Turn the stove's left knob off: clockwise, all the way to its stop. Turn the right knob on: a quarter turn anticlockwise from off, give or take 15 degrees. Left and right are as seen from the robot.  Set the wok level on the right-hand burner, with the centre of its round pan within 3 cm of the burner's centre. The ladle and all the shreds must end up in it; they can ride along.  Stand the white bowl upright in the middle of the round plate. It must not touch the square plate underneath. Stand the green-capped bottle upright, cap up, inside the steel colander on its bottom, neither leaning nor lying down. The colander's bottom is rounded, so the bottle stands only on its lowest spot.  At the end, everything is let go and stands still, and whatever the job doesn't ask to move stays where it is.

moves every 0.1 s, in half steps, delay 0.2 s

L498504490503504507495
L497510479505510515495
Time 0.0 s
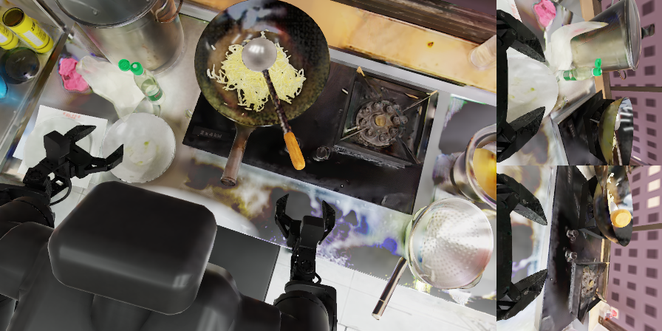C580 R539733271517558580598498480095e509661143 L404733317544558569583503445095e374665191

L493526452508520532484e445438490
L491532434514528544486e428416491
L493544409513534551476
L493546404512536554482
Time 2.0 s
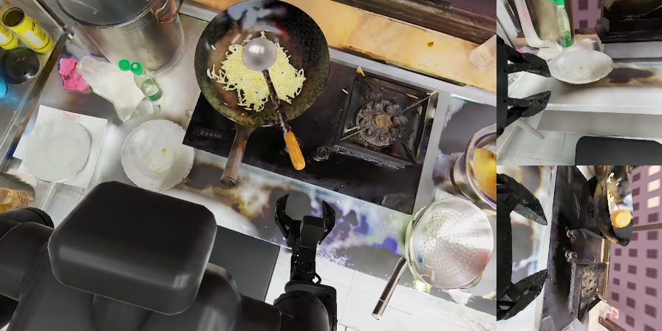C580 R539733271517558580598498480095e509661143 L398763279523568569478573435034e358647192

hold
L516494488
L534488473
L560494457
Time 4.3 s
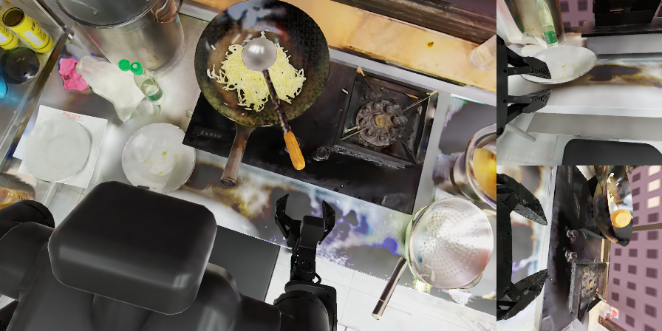C580 R539733271517558580598498480095e509661143 L417771280524568570478574436005e366660193

L501504497498500501495
L501504497498500501495
L501504497
L501504497
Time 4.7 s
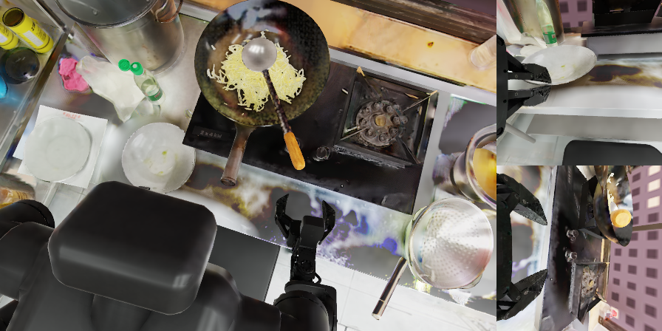C580 R539733271517558580598498480095e509661143 L417771280523568570478574436006e366659193

L501504497
L501504497
L501504497
L501504497
L501504497
L501504497
L501504497
L501504497
L501504497
L496498486
L493492475
L485478448
L477466431
L467448429500498500495
L458438433500494500495
L443424453500490500495
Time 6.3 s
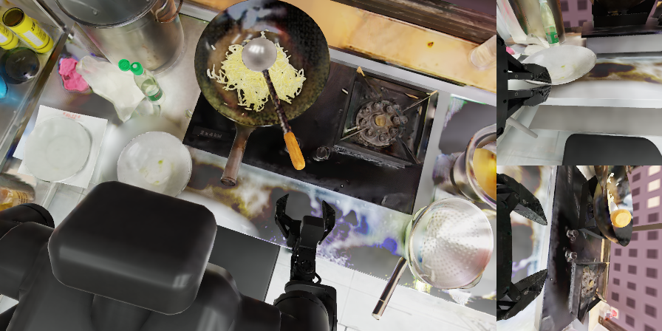C580 R539733271517558580598498480095e509661143 L413766268523569569478573435006e363650189

L434420467498488501495e469400490
L416432495499486503495e465414505
L408450511499486503495
L393470536501488502495
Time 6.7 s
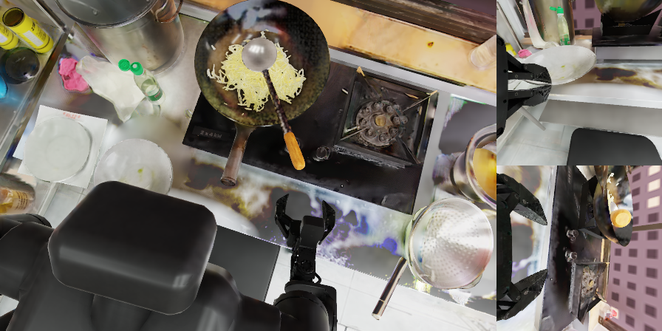C580 R539733271517558580598498480095e509661143 L400753261517570570484572432006e358635187

L387482552501488502495
L381488562502488504495
L381490562501488502495
L381492562501490502495
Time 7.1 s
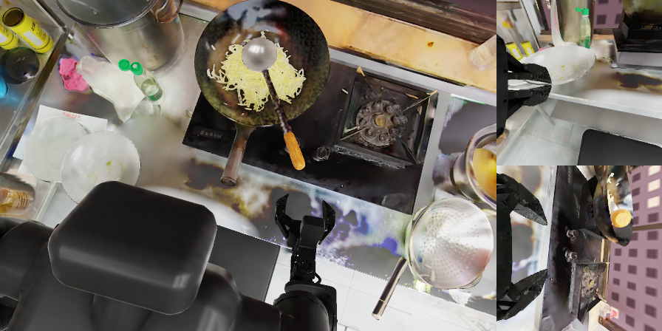C580 R539733271517558580598498480095e509661143 L378750269509571570492570429006e352627192

L381492562502490504495
L393500554502490504495
L406508550501490502495
L431520545503492501495
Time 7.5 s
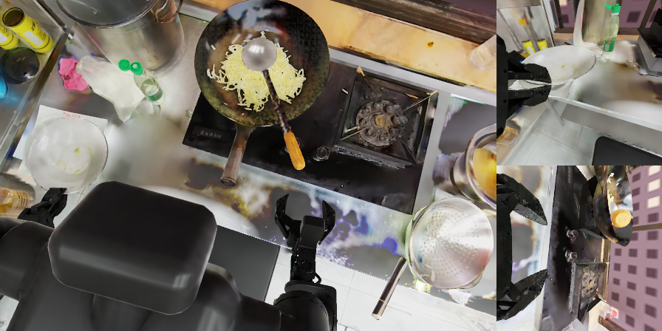C580 R539733271517558580598498480095e509661143 L355750279502572569497569428006e347626198

L449526543504494500495
L471524529
L486516522
L498504514
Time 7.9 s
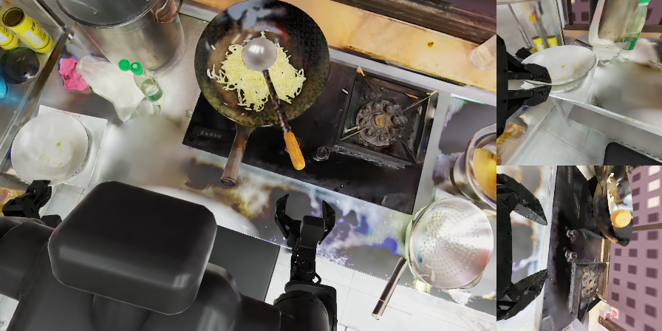C580 R539733271517558580598498480095e509661143 L343756285498572569501569428006e345630202

L501496511
L502494508
L502494508
L502494508
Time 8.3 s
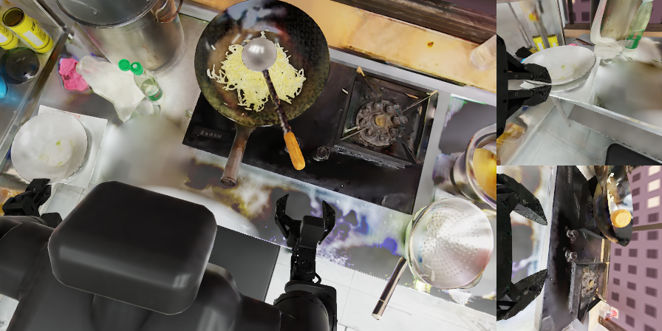C580 R539733271517558580598498480095e509661143 L342757285498572569501569428006e344632203

L502494510
L502496508
L501496506
L502498504
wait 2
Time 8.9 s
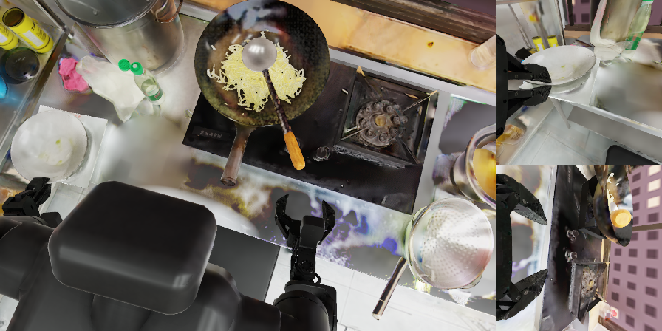C580 R539733271517558580598498480095e509661143 L343757286499572570501570428006e344633203

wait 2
L500504500499498503495
L500510500
L501522497501500502495
L500532496500500504495
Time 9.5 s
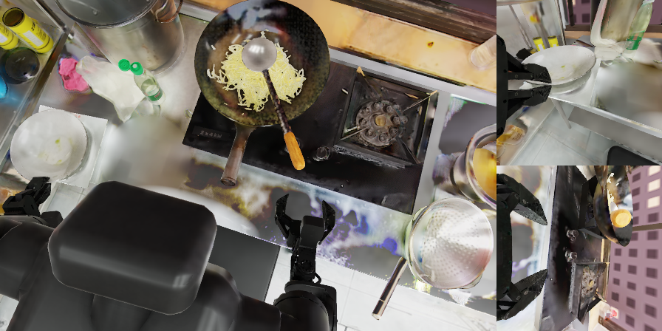C580 R539733271517558580598498480095e509661143 L343757287497571570501570429006e345634203

L498528496
L502520499
L499510498501502502528
L502504499501502502528
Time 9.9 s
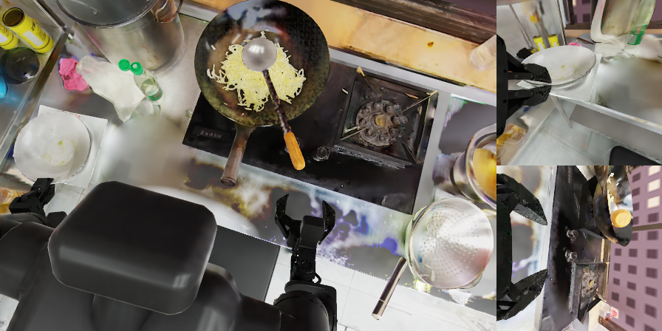C580 R539733271517558580598498480095e509661143 L342762286496571570500570429006e345637203

L500506496497500499523
L500508491496500500509
L499506489
L498506490
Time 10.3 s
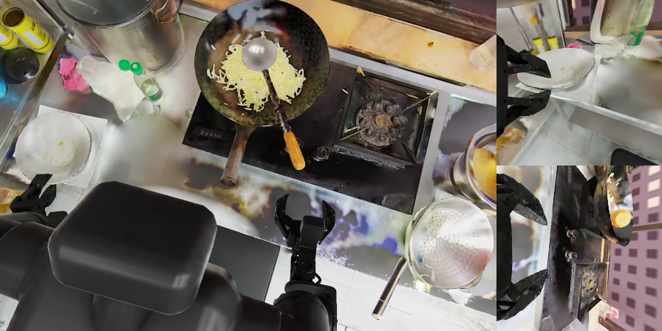C580 R539733271517558580598498480095e509661143 L343762288496570571499571430032e345638204

L500506491
L498504492
L499502494
L498502496
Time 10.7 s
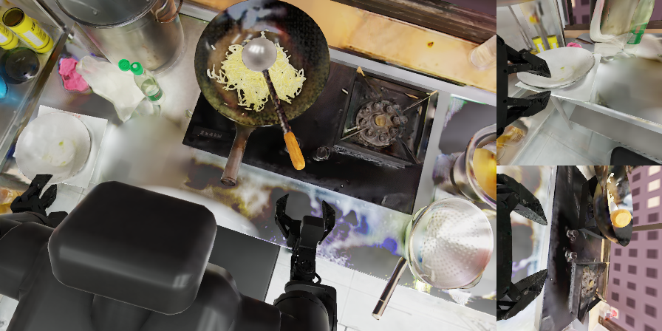C580 R539733271517558580598498480095e509661143 L343762287496571570499570429032e345638204

L498502496
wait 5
L500492491
L501484484
L502464466
L502448453
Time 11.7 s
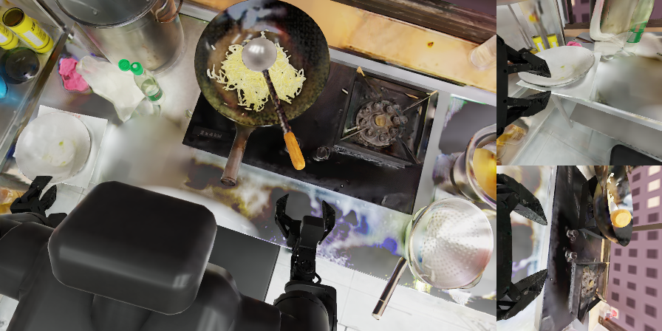C580 R539733271517558580598498480095e509661143 L343761285496571570498570428032e346635202

L535448471499488487505
L567450502498478472505
L606450539501470460512
L623454556501464453510
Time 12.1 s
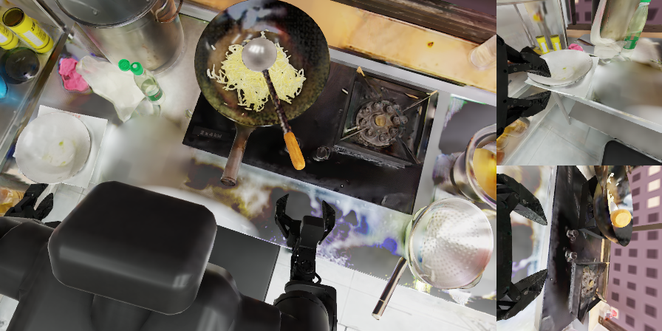C580 R539733271517558580598498480095e509661143 L350752280497573569511569428036e348629197

L629456579503462450516
L625456594507464448512
L609462613512468450520
L596466627515468451515
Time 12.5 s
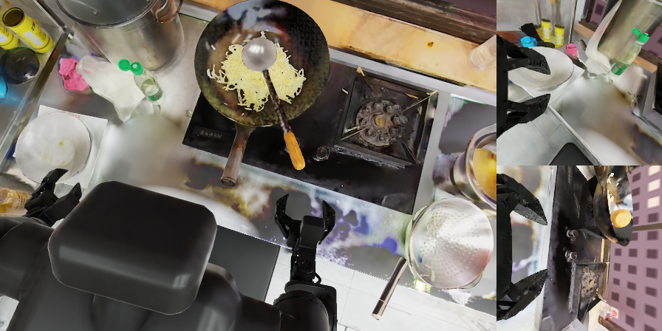C580 R539733271517558580598498480095e509661143 L373745291504574568551557435052e354635192

L587468641516468453523
L587466645518470452517
L586466643520472453522
L581472637520472453515e549612563
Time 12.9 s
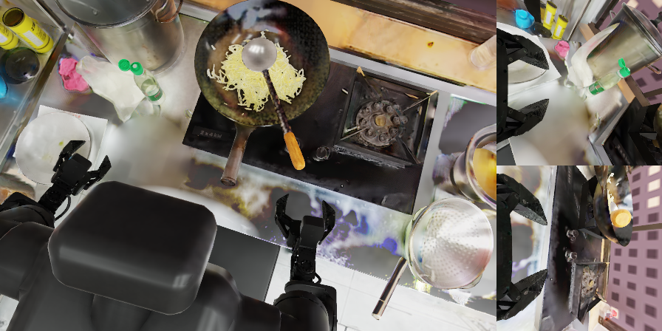C580 R539733271517558580598498480095e509661143 L390741315511566575580538454075e362656195

L578482622523478454514e540590563
L576490608527486459508
L571504586528490461500
L568510576531492462500e540556559
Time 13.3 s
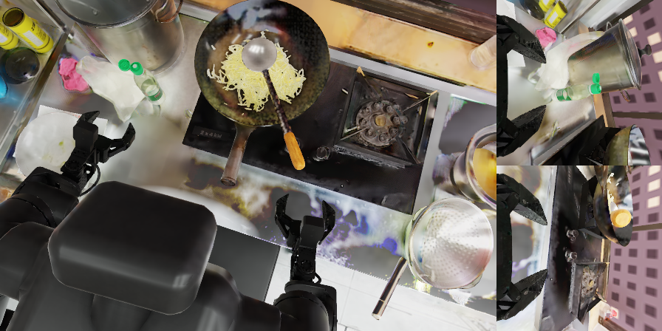C580 R539733271517558580598498480095e509661143 L406738338517549586594516471093e371674205

L549512554522496472500e513536556
L533510538513500485500
L515498524507498492500
L508494512
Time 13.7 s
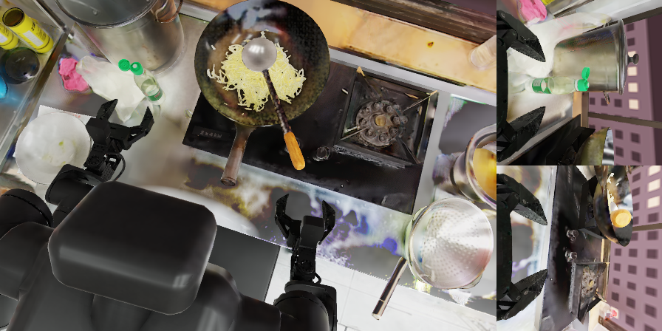C580 R539733271517558580598498480095e509661143 L415740348523531592597501476095e377683213

L503492507e494500507
L503494505e493500508
L503494505
L503494505
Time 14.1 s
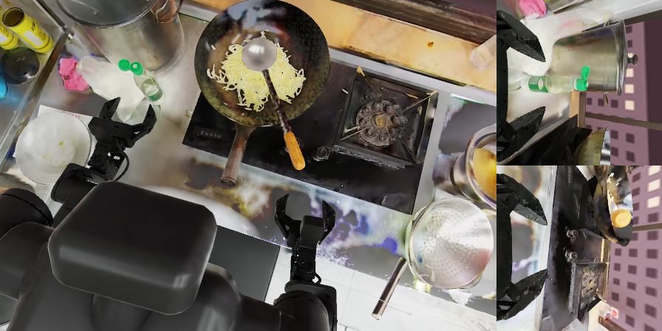C580 R539733271517558580598498480095e509661143 L416740349522530593597500477095e377684215

L501494506
L500496504
hold
hold
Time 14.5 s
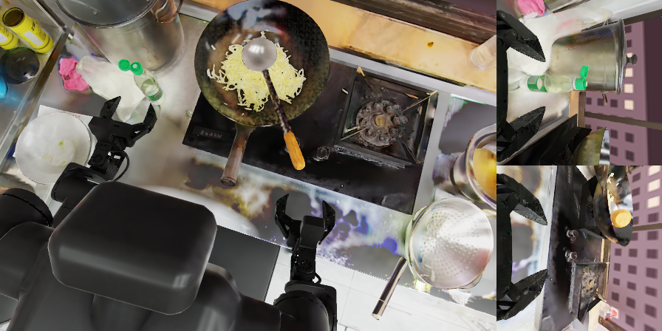C580 R539733271517558580598498480095e509661143 L417740349522529593597500477095e377684216

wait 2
L504502514
L508506527
L512512550e494516553
L517518565e495520571
L519516566
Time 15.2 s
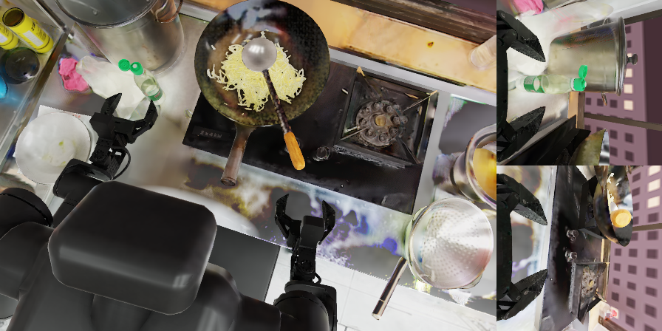C580 R539733271517558580598498480095e509661143 L417741355522529593597499477095e378686220

L519516560
L512514541500502500460
L508508527500500500460
L505506511500500500460
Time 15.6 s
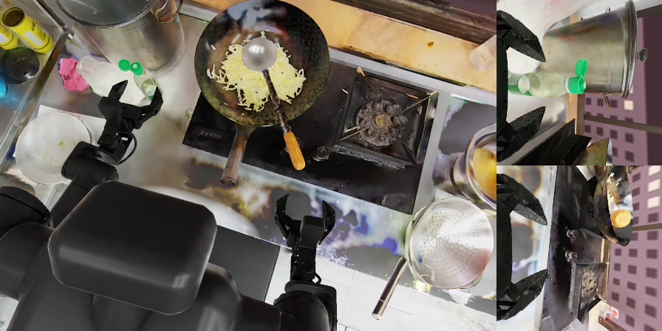C580 R539733271517558580598498480095e509661143 L420744366523529593597500476091e379689231

L503502503500500500460e492498510
L502504499498500501460e489496505
L504504498498502501460
L502504499498500501460
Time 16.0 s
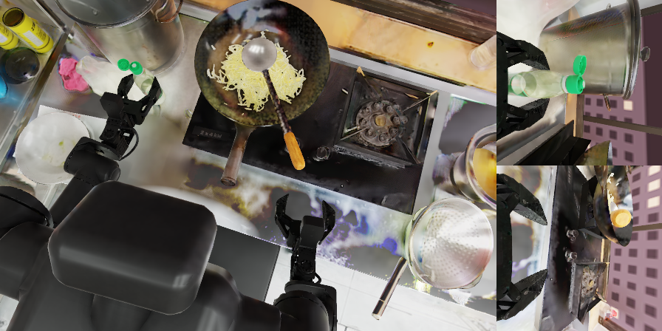C580 R539733271517558580598498480095e509661143 L421744368522529593597500477060e379690233

L501504497
hold
hold
hold
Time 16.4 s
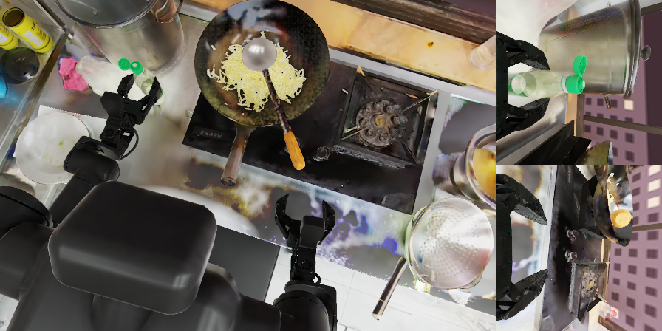C580 R539733271517558580598498480095e509660143 L421744368522529593597500477060e378690234

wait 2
R510488502503500501500 L501486497
R520476504505498502500 L503472497500502500490
R546446505511496504500e557478485 L504430498502506499490
R565426507515494504500e573470482 L503398503504508498490
R581412509516490501500 L518366501506514499490
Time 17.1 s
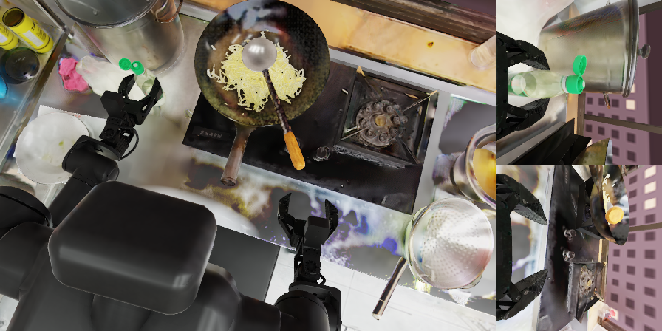C580 R543728272514555582598504481095e512659142 L422741367524532592597500475060e375688233

R581408509518492505500 L529362496506520499490
R582404515519494502500 L541348494508528498490
R575408518516494501500e553488500 L549346491510532498490
R551412534514492502500e563496508 L551342492510532498490
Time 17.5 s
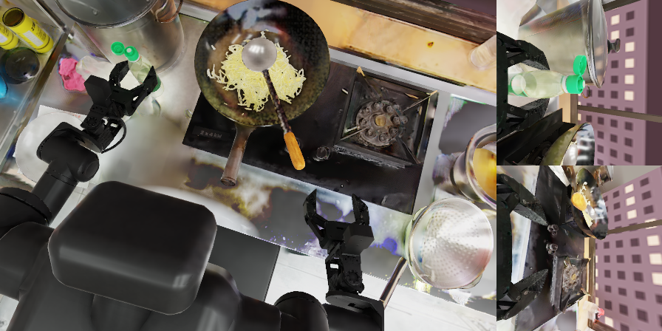C580 R557710275507544589599510488095e523656141 L428716365537530588593499462060e365682233

R530418546513490499500 L551346492507532497490
R497422565510488498500 L556346492510532498490e472478550
R476424577508486498500 L559344495513532499490e483484563
R455424589507486497500 L572362489513532499490
